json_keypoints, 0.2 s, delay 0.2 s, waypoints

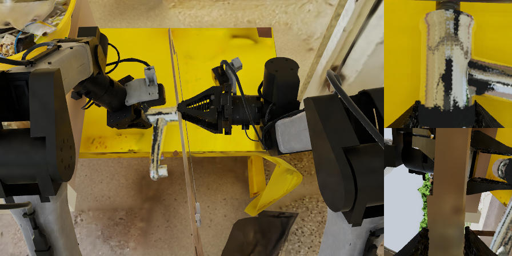R 354 24 126, 6 100 -7, 11 -8 -99, 33. L 402 115 25, 4 -51 -86, -100 -9 1, 42. Camera -9 8 709, 49 0 -87, -1 -100 -1
{"right": {"points": [346.9, -95.9, 134.5, 350.8, 25.6, 151.8, 356.8, 21.4, 99.6]}, "left": {"points": [397.3, 176.6, 127.7, 370.9, 112.3, 25.0, 432.5, 118.1, 24.3]}}

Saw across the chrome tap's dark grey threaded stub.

{"right": {"points": [403.8, -90.0, 109.4, 412.9, 30.0, 106.9, 413.7, 27.9, 87.0]}, "left": {"points": [397.8, 176.8, 124.6, 392.5, 115.9, 20.8, 412.4, 117.6, 20.7]}}
